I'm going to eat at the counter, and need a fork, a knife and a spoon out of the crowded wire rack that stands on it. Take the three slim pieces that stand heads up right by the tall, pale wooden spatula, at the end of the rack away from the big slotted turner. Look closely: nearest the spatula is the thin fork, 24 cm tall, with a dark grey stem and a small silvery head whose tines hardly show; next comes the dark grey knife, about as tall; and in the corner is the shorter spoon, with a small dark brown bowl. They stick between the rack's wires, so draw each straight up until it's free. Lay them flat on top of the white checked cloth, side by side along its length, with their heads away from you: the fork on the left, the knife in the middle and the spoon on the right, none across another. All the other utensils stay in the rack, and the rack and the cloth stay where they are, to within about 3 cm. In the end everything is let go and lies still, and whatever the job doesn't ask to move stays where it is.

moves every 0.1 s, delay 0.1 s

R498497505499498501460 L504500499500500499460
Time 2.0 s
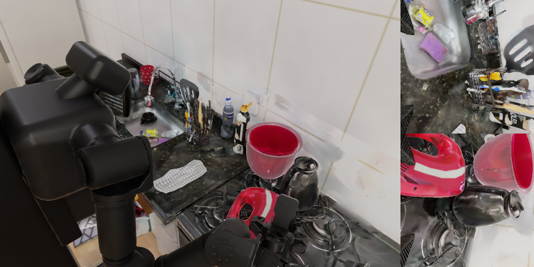C539 R559690368536560571589502454095e460678325 L414691501572561534543501409095e322647409

R497493509499496501460 L508499497501500499460
R497489512498495501460 L510499496501500498460e491490506
R497490512498496501460e512489475 L511499495501500498460e488486508
R498490510498496500460e511488473 L506503495500500500471
R495493507497495501466 L508501494499500499481
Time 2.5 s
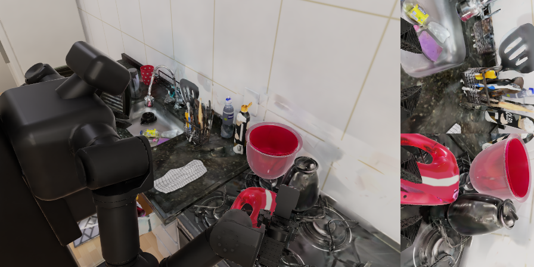C539 R557686374529563572591504459038e464676320 L418690500573558536543501410040e319645411

R496492510498495501479 L510499495500500498491e490490510
R496491512498495501491 L511499496e487486514
R497490512498495501500e516489485 L508503494
R497489512498495501500e517487484 L509501494500501499500
R497490510497495501500 L511499495e492491510
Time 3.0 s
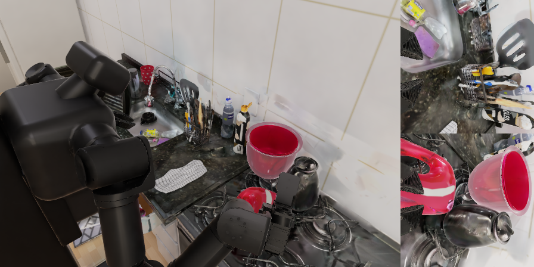C539 R555682379521565573594506467017e471672314 L423690498574557536543501410031e316641415

R496491511498495501500 L511499496501500498500e490488514
R497490511499496501500 L508502494
R497491512499496501500 L508502493500500499500
R496490513499495500500e517488491 L509500495
R496490513498495500500e517486490 L511499495500500498500e494494513
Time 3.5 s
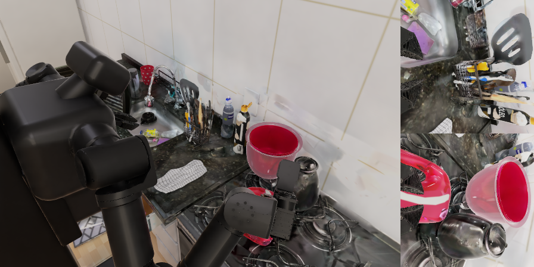C539 R552678385514567573596508474017e479667311 L427690496575554537544501410031e314639419

R497491510497495501500 L511499496e493492516
R496490512498495501500 L509502493500501499500
R497490512499495501500 L509501494
R497490512499495501500 L510500495500500498500
R498492511499496501500 L510499496e498500509
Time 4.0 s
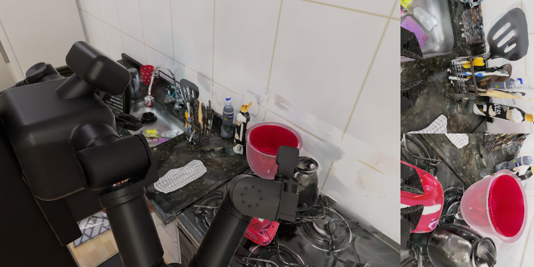C539 R550674390507570571598510481017e487662309 L432689494577552538544501410031e313639423

R497492511499496500500 L510499496501500498500e498499511
R496492512499496501500e516487497 L510501495
R496491513499496501500e517486498 L510501495500500499500
R499491511498496500500 L511499496501500498500
R498492512499496500500 L511498495
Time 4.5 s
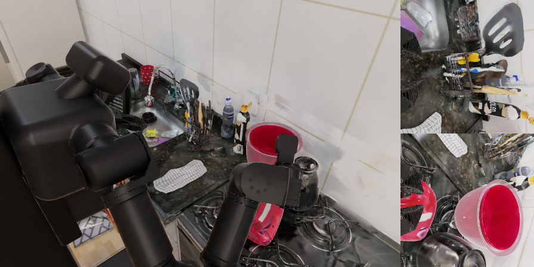C539 R548671396500571570599511488017e494657310 L437689493578549539545501410031e313640426

R497492512499496501500 L511499495501501498500e500502510
R496492512499495501500 L511498496e499501512
R497491512499496501500 L509501496500500499500
R497492512499496500500 L509500496500500498500
R497492513499496500500 L510499496
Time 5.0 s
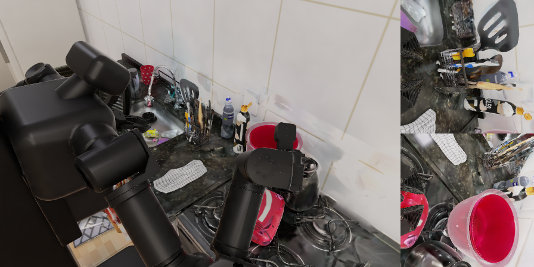C539 R546668402494572569599513495017e500653312 L441688491579546540544501410031e314642430

R497493513500496501500 L510500496501500498500
R497492513500496501500 L511499496e501504511
R497493513499496500500e513488504 L511500495e501503513
R496492513499496500500e513487504 L511498495501500498500
R498492512499496500500 L511498495
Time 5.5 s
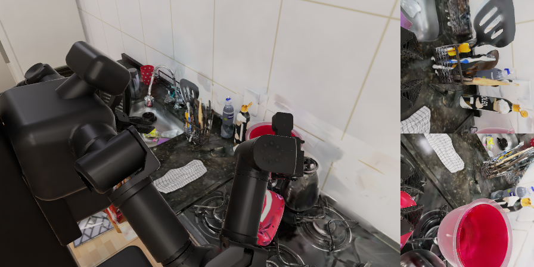C539 R543665409488573568599515502017e506649316 L446687490580544541545501411031e315645433

R498493511500497500500 L510500495
R497494512500497500500 L510499496501501498500
R496494513500497500500 L511498496e502504510
R496494514500496501500 L510501496500500498500e503504511
R496494514501496501500 L511499496
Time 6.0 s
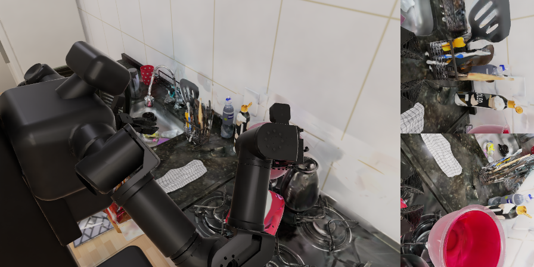C539 R542662415483573566598516508017e510646320 L451687488581541541545501411031e317648436

R496494515501496500500 L510500495501500499500
R495494515500496500500 L511498496501500498500
R495494515500496500500 L511499495
R496494513500497501500 L510499497501500498500
R496495514501497501500 L509499496e504505509
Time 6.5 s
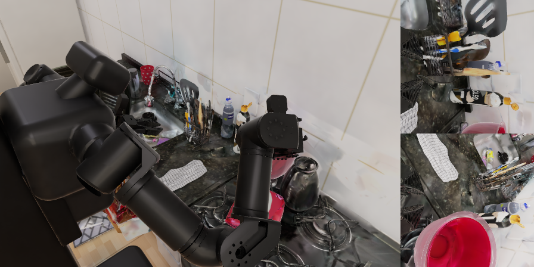C539 R539660421479573565598516514017e514644325 L456687486582538542545501411031e319652439

R496495515501497500500 L510500496e504505510
R495495515501496500500e507493508 L511499495501500498500
R496495515501496500500e507493508 L511498496
R498495513 L510500495500500498500
R497496514501497500500 L511498496
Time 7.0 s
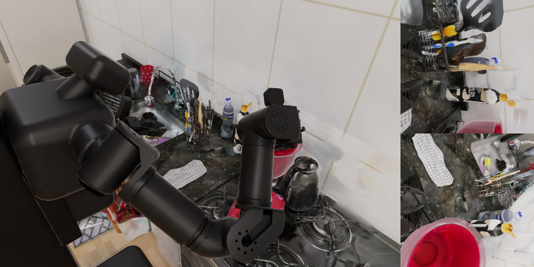C539 R537658428475572565597517519017e517642330 L460686484583536543546501411031e322655441

R496496515501496500500 L510500496501500498500
R496496514 L510499497e506506507
R496496514501498499500 L509500496e506506507
R496497515501497499500 L510498496501500498500
R496498515501497500500 L511498496
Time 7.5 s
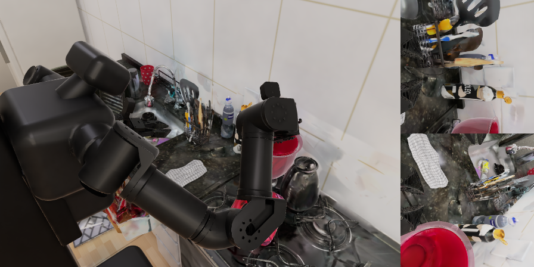C539 R535657435472571564596516524017e518641335 L465685483584533544546501411031e325659443

R496497515501497500500 L510500496
R496497515502497500500 L511499496501500498500
R496497516502497500500 L511499496
R496498515501497500500 L510500496500500498500
R496498514 L509498497
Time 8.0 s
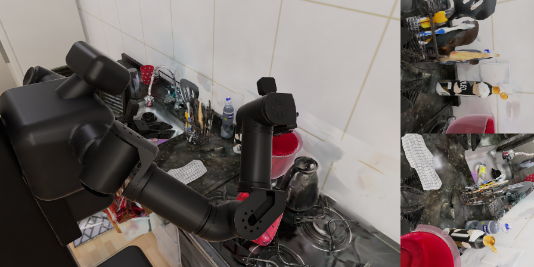C539 R533656442468570564594516530017e519641340 L470685481585530544546501411031e329663443

R496498514502498499500 L509499497501500498500
R496499515502498499500 L510499497
R496500515502498499500e501498508 L511500496
R496500515502498499500 L511498496501500498500
R496499514502497500500 L511498496
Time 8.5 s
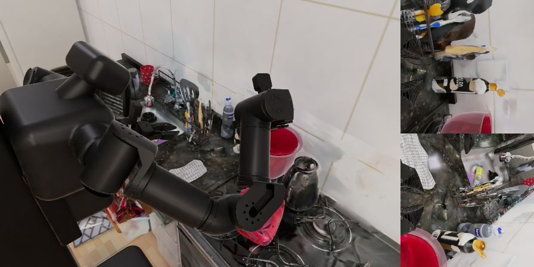C539 R531656449467568565593514533017e520641345 L474685479585527544546501411031e333666443

R496499515501497500500 L510500496500500498500
R496499516501498500500 L510499497
R496498514502498499500 L509499497501499499500
R496499514502498499500 L510498496501499498500
R496500514502498499500 L511499495
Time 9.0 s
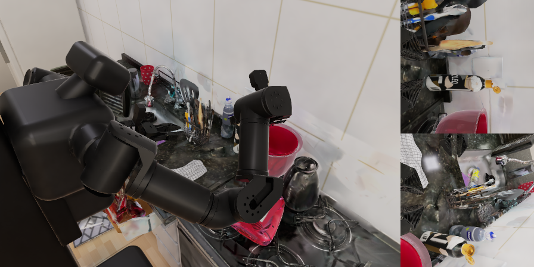C539 R529656456464567565592512538017e519641350 L479684478586524545547500412031e337669443

R495501515502498499500 L511499496501500498500
R496501515502498500500 L511498497
R496500516502498500500 L511500496500500498500
R496500516502498499500 L511499496
R495500516502498499500 L510499495501500498500
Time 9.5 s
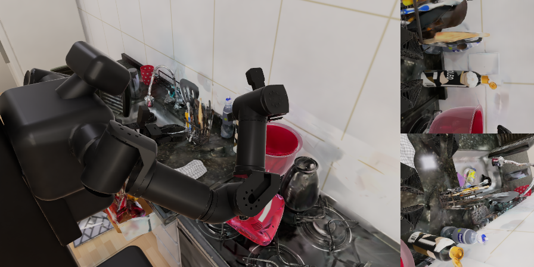C539 R526656463463565566591510541017e519642355 L484684476586522546547500412031e342672442

R496500512 L509498497
R497500512501498500500 L509500496
R497500514502497499500 L510499497501500499500
R495501515502498499500 L511498496501500498500
R495501515502498499500 L511498496
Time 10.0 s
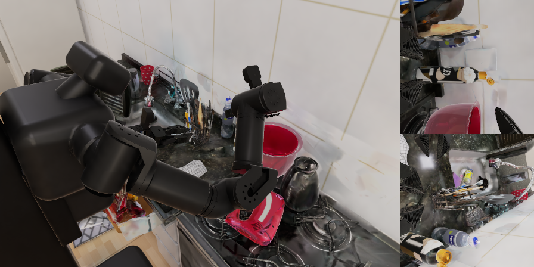C539 R524657469461563567589508545017e518643359 L488684474587519546547500412031e346675441

R495501515502498500500 L511498495501499498500
R496501515502498500500 L511499496
R496501515502498499500 L512500495501500498500
R497500511 L508498497
R497500511501498500500 L504499498
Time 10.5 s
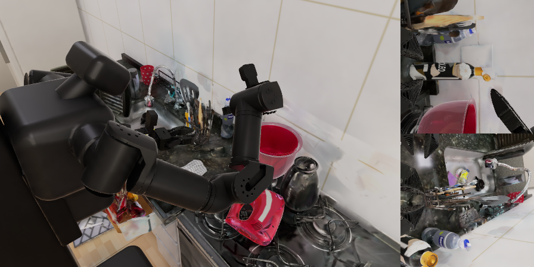C539 R522657476459562567588506548017e517643364 L493683472587516547548500412031e350677441

R497501513
R495502514501498499500
R495501515502498499500
R495501515502498499500
R496501515502498500500
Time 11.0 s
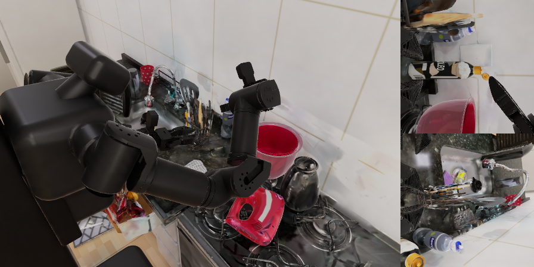C539 R520658482457560567586504551017e515643369 L493683472587515547548500412031e351677441

R496501514501498500500
R496502514501498499500
R495502515502497499500
R495502515502497500500
R496503514
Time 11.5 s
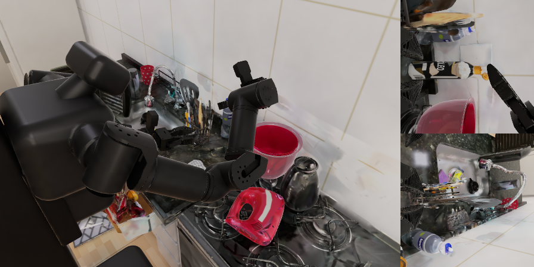C539 R518659489454558567584502555017e514642374 L493683472587515547548500412031e351677441

R495502513501498499500
R496502512
R497502510501498500500
R498501507
R498502506e503493502
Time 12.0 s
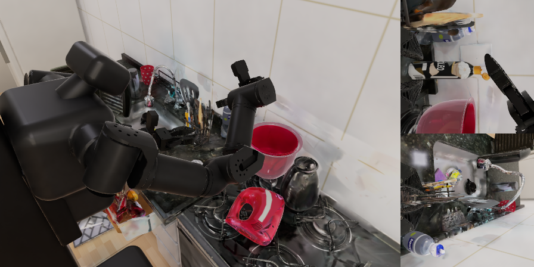C539 R516660494453558567582501557017e513641378 L493683472587515547548500412031e351677441

R497502507500499499500e503493502 Le499499505
R500504505 Le499499505
R500503506500499499500
R498503506
R498502505
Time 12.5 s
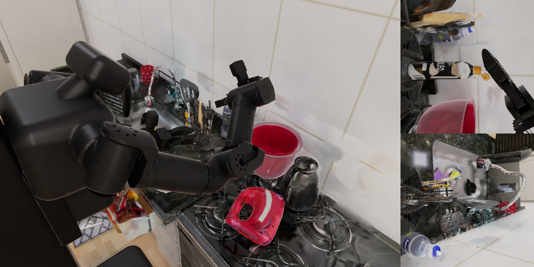C539 R515662497452558566581501559017e513639379 L493683472587515547548500412031e351677442

R498502505500499500500
R498502505e503493501
R498502504e504492500
R502502502500499499500
R502502503
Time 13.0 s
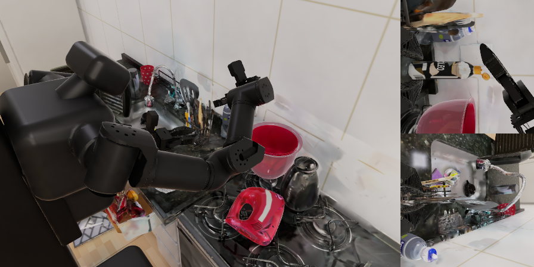C539 R514663499451558565580500560017e513638381 L493683472587516547548500412031e351677442

R500502504
R497501505
R498501504500499500500
R499502504
R499502504500499500500e503493502
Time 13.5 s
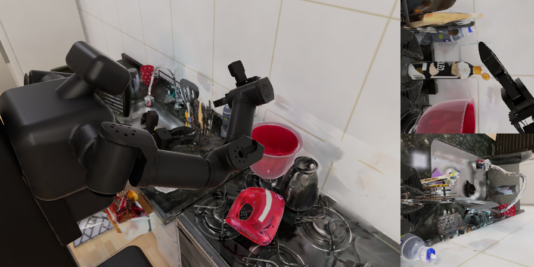C539 R514664501450557565580501561017e513637382 L493683472587515547548500412031e351677442

R499501503e504493500
R503501500
R503500500
hold
hold
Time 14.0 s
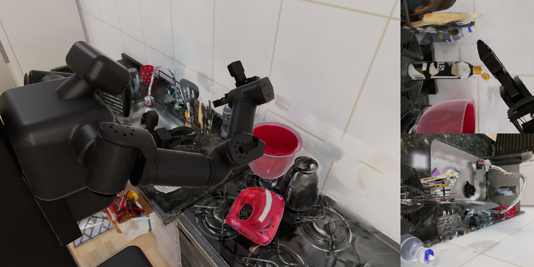C539 R513664502450557565579501561017e513635383 L493683472587515547548500412031e351677442

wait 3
R498503503
R495505506
R492506508
R492507508
R493507507
R494506506
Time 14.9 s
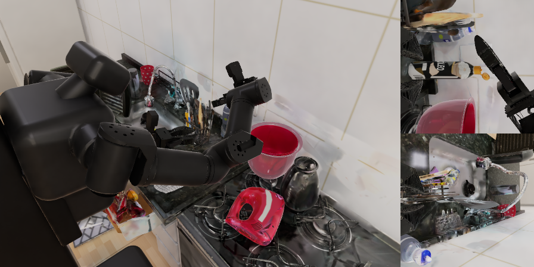C539 R511666505450557565579501561017e512635384 L493683472587515547548500412031e351677442

R495505505e501496501
R495505505e502495501
R498504503
R498503503
R496502504
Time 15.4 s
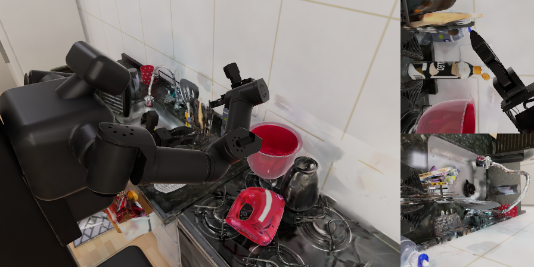C539 R510669507450557565579501561017e512634386 L493683472587515547548500412031e351677442

R495502504
R496502504
R496503504
R496503504e502494501
R496503504e502494501
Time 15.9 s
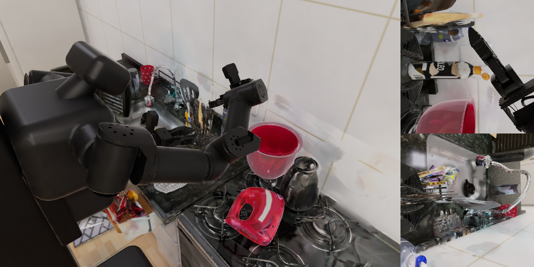C539 R508670509449557565579501561017e511634387 L493683472587515547548500412031e351677442

R500503502
R499502503
R496502504
R495503504
R496502503
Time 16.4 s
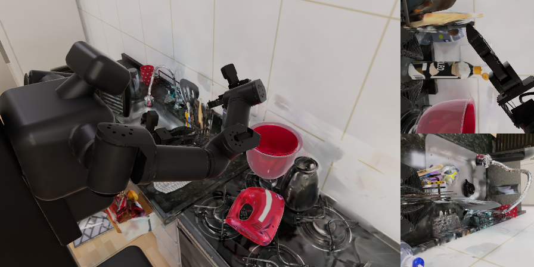C539 R507671510450557565579501561017e511633388 L493683472587515547548500412031e351677442

R497502502
R498501501e502496500
Re502496499
hold
hold
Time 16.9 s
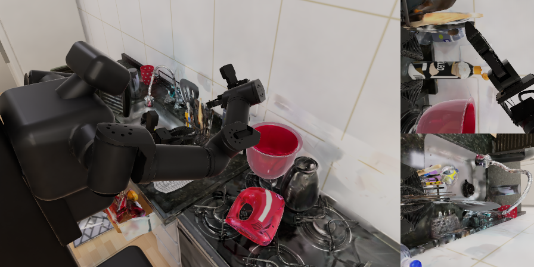C539 R507671510450557565579500561017e511632388 L493683472587515547548500412031e351677442

hold
hold
hold
hold
hold
hold
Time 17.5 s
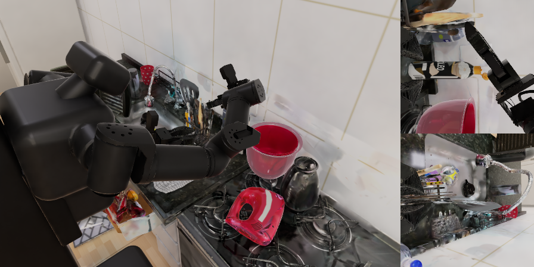C539 R507671510450557564579501561017e511632388 L493683472587515547548500412031e351677442

R501500500500500499483
R501500500500500499483
R500500500501500500489
hold
hold
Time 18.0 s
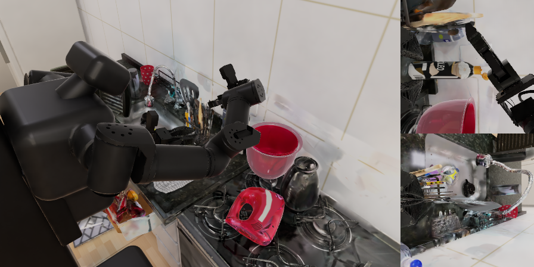C539 R507671510450557565579500561001e511632388 L493683472587515547548500412031e351677442

hold
R500494500
R500488500
R500472501
R500457502
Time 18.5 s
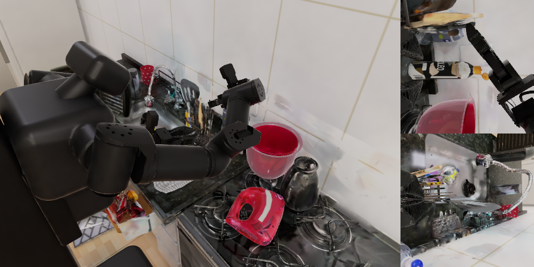C539 R507669510450558564579501561001e512631388 L493683472587515547548500412031e351677442

R500448502
R500447501
R500445501
R500445501
R499445502
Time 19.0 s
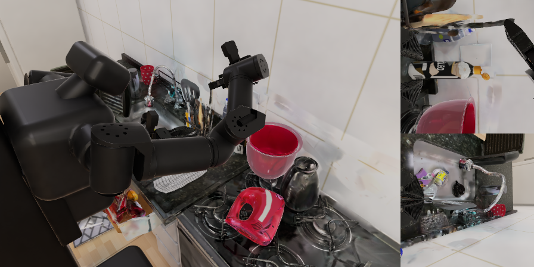C539 R507644510450557565579501561001e514618390 L493683472587515547548500412031e351677442

R498445502
R498445502
R498445501
R498465501
R499486502
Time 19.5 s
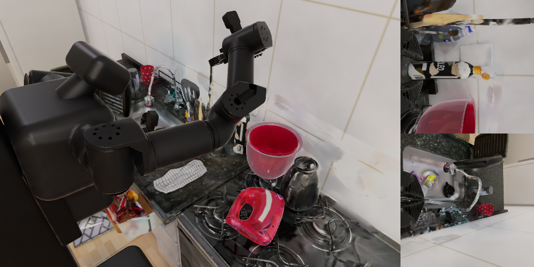C539 R507620510450557565579499561001e513606393 L493683472587515547548500412031e351677442

hold
hold
R498500500
R498500500
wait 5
R503500495499500501500
R507500491
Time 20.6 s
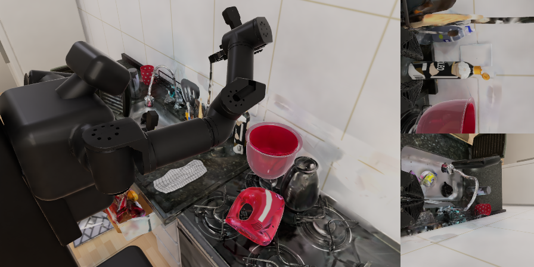C539 R506620510449557564579501562001e513604393 L493683472587515547548500412031e351677442

R513500489498501501500
R514500488498501502500
R511500492
R511503491499502502500
R510506490498502503500
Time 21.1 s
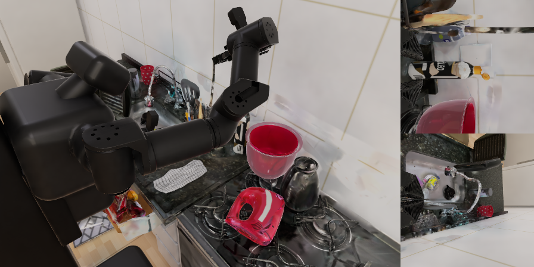C539 R511620505448557563579504561001e515604391 L493683472587515547548500412031e351677442

R511508488497501504500
R510508488497501504500e505498492
R512508488497502504500e506498491
R514508488497502503500
R510505491498502502500
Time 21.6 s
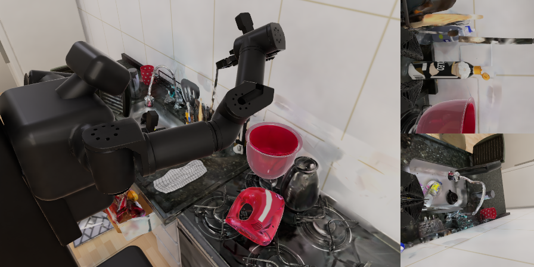C539 R514623500445557561579512560001e517604388 L493683472587515547548500412031e351677442

R507509493498502503500
R504513493497502504500
R504516493496502505500
R504515493496501505500
R504515493496502505500
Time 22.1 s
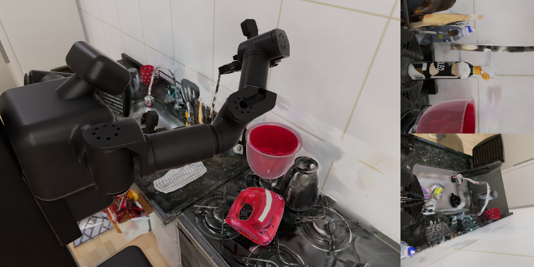C539 R516628497443556559579520558001e518606386 L493683472587515547548500412031e351677442

R504516493496502505500
R503511495498501504500
R503512496498501504500
R502514495497502504500
R502516494496502505500
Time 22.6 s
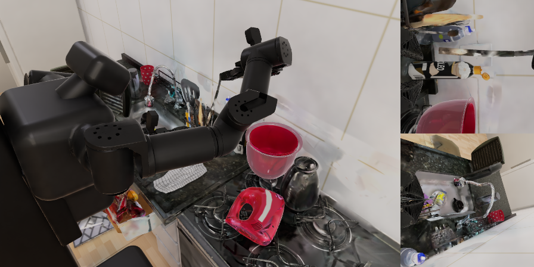C539 R516634495440555558579528555001e518608386 L493683472587515547548500412031e351677442

R502516494496502505500
R502516495496502505500
R501517495496502505500
R501512496497501504500
R500512496497501504500
